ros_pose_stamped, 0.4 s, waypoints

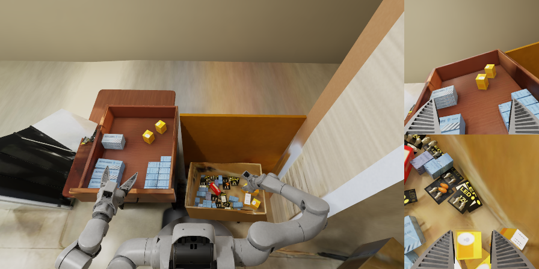R 476 -340 -282, 33 10 -94, 72 -66 19, 61. L 328 333 226, 93 0 -38, -11 -96 -26, 119. Camera -89 -10 1136, 57 -2 -82, 0 -100 2
right_pose: {position: {x: 0.4763, y: -0.3404, z: -0.2820}, orientation: {x: 0.895, y: 0.409, z: 0.173, w: 0.025}}
right_gripper: {position: 0.0613}
left_pose: {position: {x: 0.3278, y: 0.3330, z: 0.2264}, orientation: {x: -0.821, y: 0.120, z: -0.552, w: 0.080}}
left_gripper: {position: 0.1189}

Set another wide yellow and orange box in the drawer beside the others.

right_pose: {position: {x: 0.4809, y: -0.3380, z: -0.3163}, orientation: {x: 0.895, y: 0.410, z: 0.172, w: 0.025}}
right_gripper: {position: 0.0622}
